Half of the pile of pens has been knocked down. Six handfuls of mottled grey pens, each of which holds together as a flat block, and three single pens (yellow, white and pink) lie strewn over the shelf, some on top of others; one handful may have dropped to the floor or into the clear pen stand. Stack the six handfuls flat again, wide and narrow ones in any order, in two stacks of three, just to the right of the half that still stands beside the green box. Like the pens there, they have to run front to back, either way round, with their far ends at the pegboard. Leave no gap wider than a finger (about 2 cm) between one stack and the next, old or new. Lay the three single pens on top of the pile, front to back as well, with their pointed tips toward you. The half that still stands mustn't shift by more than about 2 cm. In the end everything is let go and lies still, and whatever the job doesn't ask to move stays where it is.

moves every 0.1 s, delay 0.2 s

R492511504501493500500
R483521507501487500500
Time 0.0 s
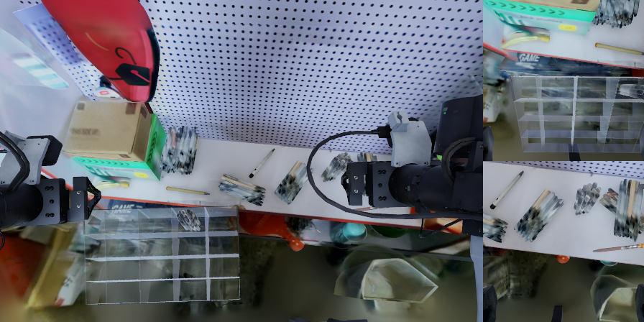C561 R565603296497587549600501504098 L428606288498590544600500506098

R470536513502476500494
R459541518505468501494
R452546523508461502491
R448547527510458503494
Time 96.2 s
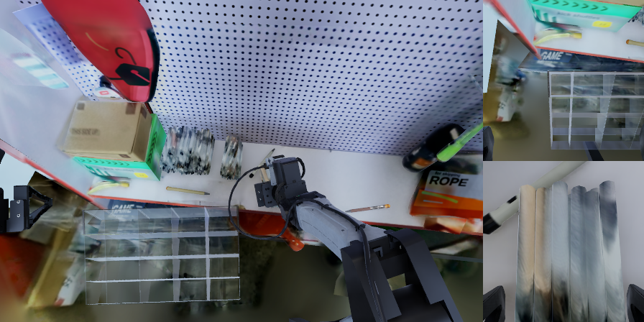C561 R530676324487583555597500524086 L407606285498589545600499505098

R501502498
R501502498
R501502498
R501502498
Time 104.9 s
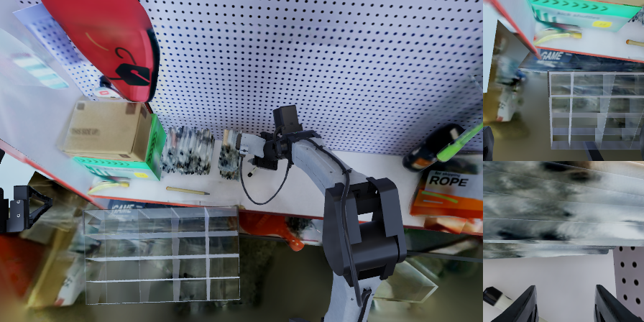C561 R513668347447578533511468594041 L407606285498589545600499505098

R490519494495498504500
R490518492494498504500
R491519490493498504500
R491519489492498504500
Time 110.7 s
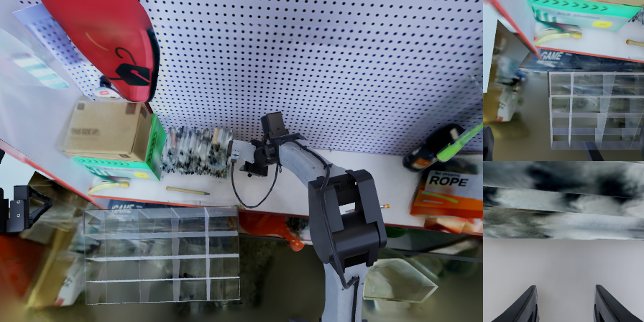C561 R508675342447582521510481598041 L407606285498589545600499505098

R545437497522475472500
R545448494523475471500
R536463502522480477500
R526475509521484483500
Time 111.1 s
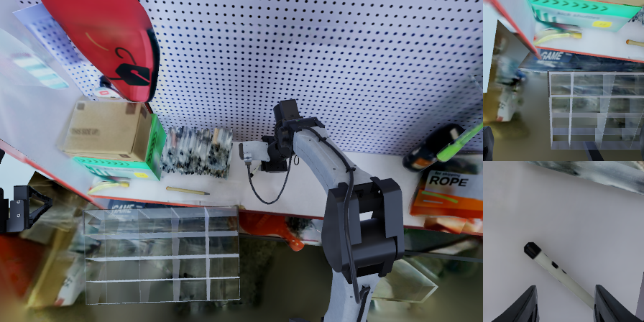C561 R521665338464592517486476596041 L407606285498589545600499505098

R515477515518490490500
R508473519516494496500
R503465524517497500500
R501464523516498502500
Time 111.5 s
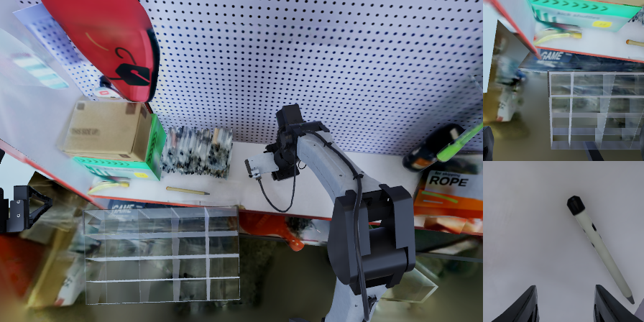C561 R529667334478596517467477592041 L407606285498589545600499505098

R500464522515498502500
R500464521515499502500
R500465519513499502500
R500469516511500502500
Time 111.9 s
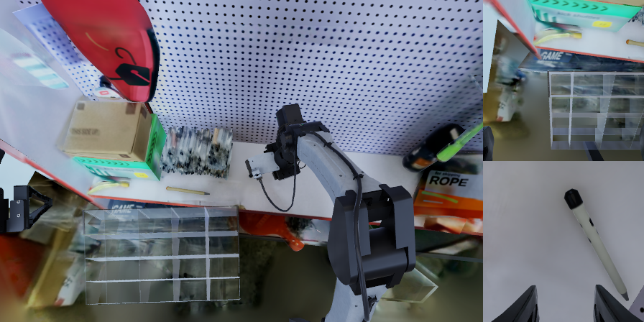C561 R529667335479596519465474590041 L407606285498589545600499505098

R500479511507500502500
R499492506503500501500
hold
R498503499
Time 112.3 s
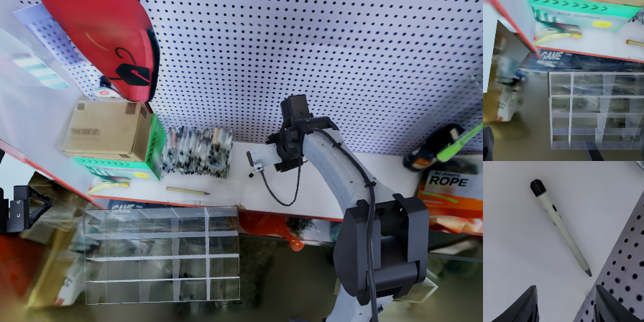C561 R530658339478593530465464586041 L407606285498589545600499505098

R498503499
R498503499
R498504499
R498504498
R499505498
R499505498
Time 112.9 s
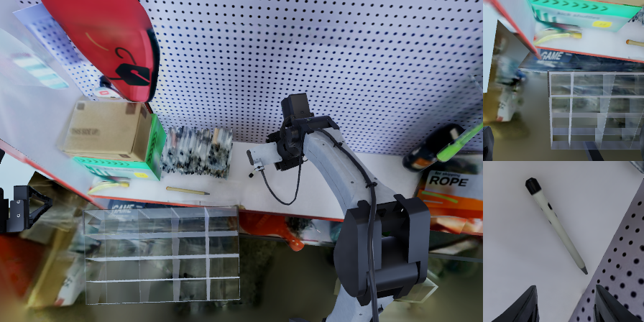C561 R530657340478593531465463586041 L407606285498589545600499505098

R500504498
R500504498
R497515501499499500500
R494525505499498501500
R491535509499497501500
R490541510499496500500
R489540510500495500500
R488536509501495500500
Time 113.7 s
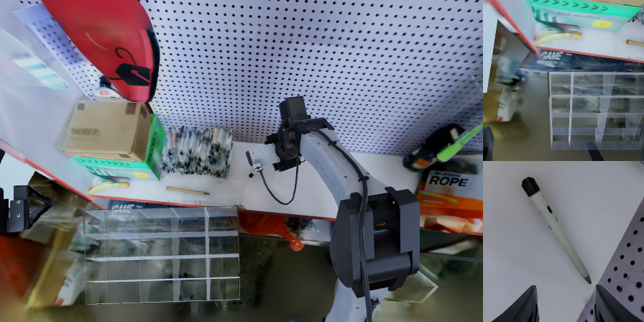C561 R529664342477593529465464587041 L407606285498589545600499505098

R488528507502495500500
R490523506502496501500
R492515503501496501500
R495511500
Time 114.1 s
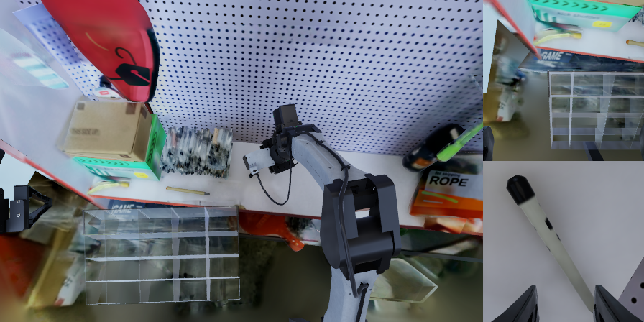C561 R527673345476593528462465585041 L407606285498589545600499505098

R496508498
R497508497
R497508497
R497508497
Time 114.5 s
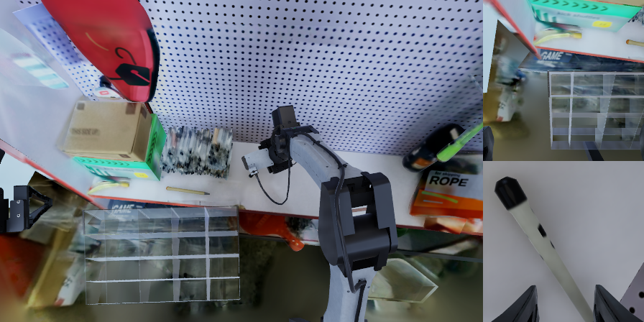C561 R526675346475593529461463584041 L407606285498589545600499505098

R498508497
R498508496
R499508495
R499508495
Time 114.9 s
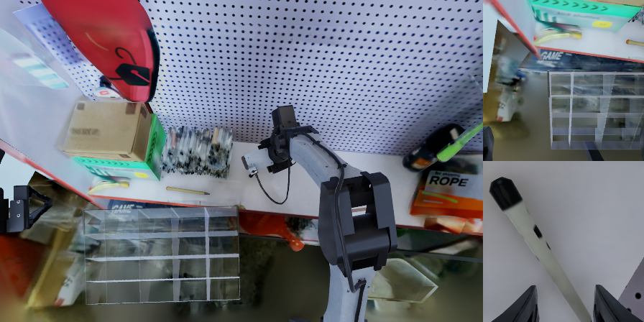C561 R525675347475592530460462583041 L407606285498589545600499505098

R500508494
R500508494497500499500
R500508494497500499500
R501513494497500499490
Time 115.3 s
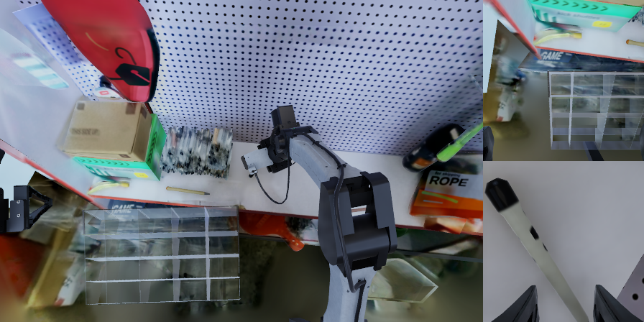C561 R525675347474592530460461583041 L407606285498589545600499505098

R500517494497500499490
R501516494497500499481
R501515494497501499486
R502514493497501498493
R502512494497501498500
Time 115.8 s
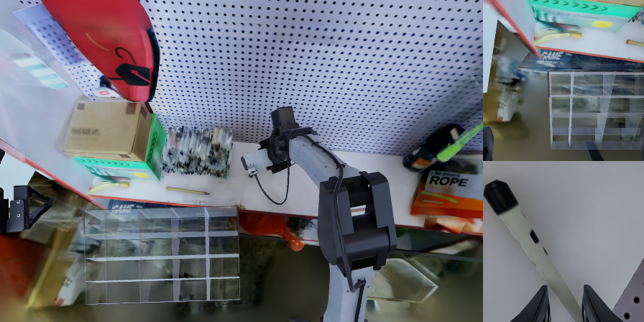C561 R525676347474591531460461583022 L407606285498589545600499505098

R503512493496501498500
R503512492495501498500
R503512492495501498483
R503512492495501498483
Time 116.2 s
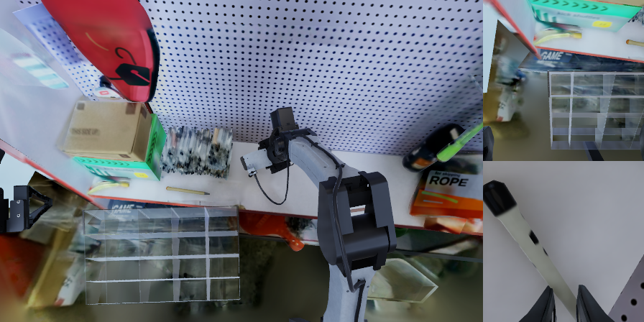C561 R524676348473591532460459582018 L407606285498589545600499505098

R505511491495501498493
R506512489494501497495
R506512489494501497495
R506512489494501497495
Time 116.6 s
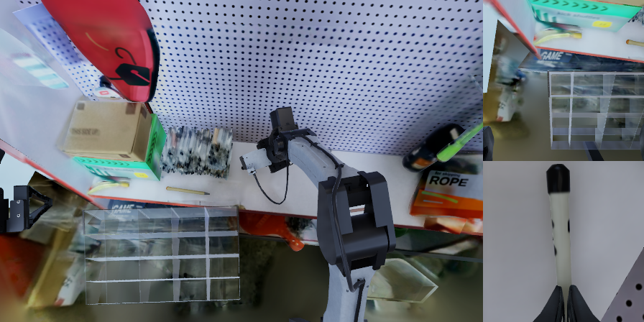C561 R524676349473590533459458581006 L407606285498589545600499505098

R506512489494501497495
R506512489494501497495
R505512489494501497495
R505512489494501497495
R506512489494501497495
R506512489494501497495
R506512489494501497495
R505512489494501497495
R505512489494501497495
R506512489494501497495
R506512489494501497495
R506512489494501497495
R506512489494501497495
R503509492495504497514
R501507495496506496510
R499507495494513494507
R499508494491520492500
R498507494489525491500
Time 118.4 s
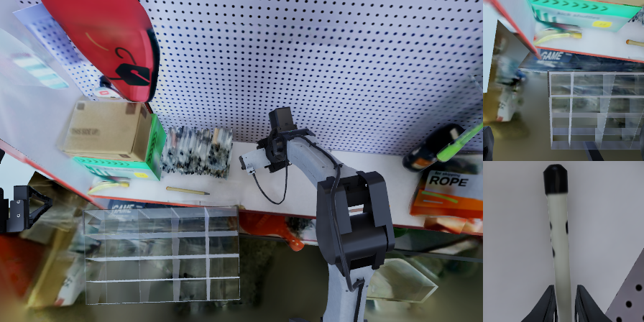C561 R523676349475591534461458582016 L407606285498589545600499505098

R498508492488528491500
R502507487486526494500
R506507482486524497500
R508507476483523503500
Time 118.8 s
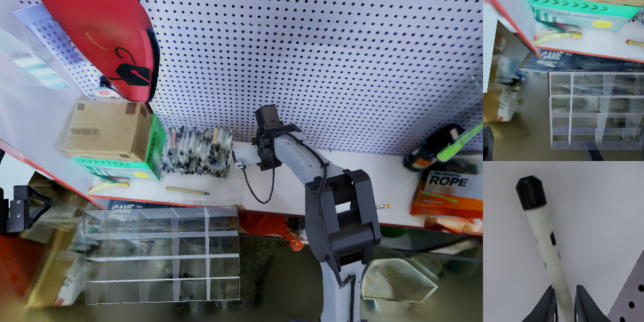C561 R521676350489594533475466590015 L407606285498589545600499505098

R508507470481523507500
R508506466479523514500
R508506465478524520500
R507506463478522526500
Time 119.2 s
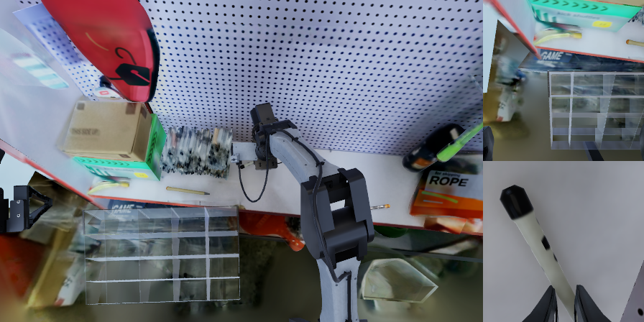C561 R521676348492596528492471595015 L407606285498589545600499505098

R506505461479520529500
R505505464481515524500
R502505470483512519500
R501505477487508511500
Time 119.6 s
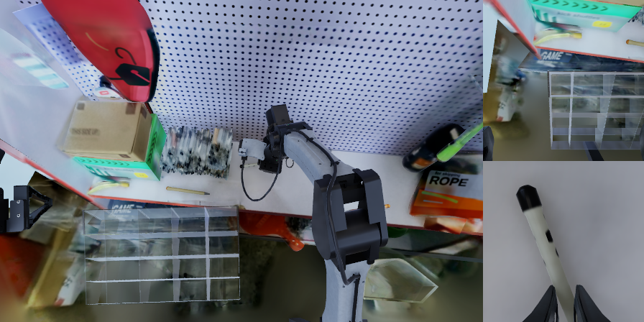C561 R523676343472594520518484597015 L407606285498589545600499505098

R502505479489505505500
R502505481491503502500
R503505482491502500500
R504505483492502499500
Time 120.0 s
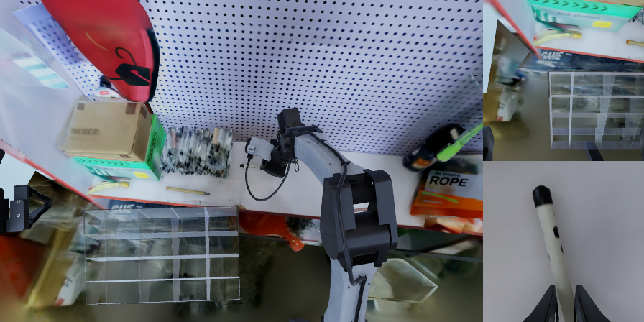C561 R523676341461590517526493596015 L407606285498589545600499505098

R505505484492502499500
R505505484492502499500
R505505484492502499500
R505505484493502499500
R505505486493502498500
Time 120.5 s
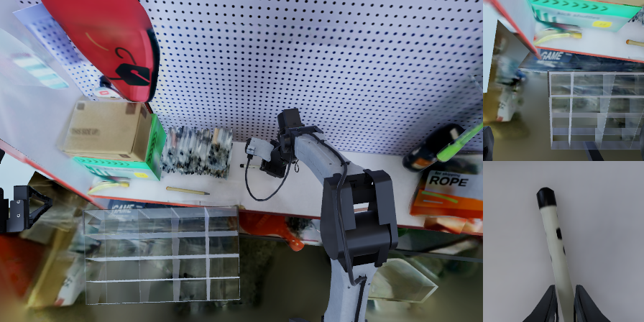C561 R523676341460590516526494596015 L407606285498589545600499505098

R506505486493502498500
R506504487494502497500
R506505487494502497500
R506505487494501497500
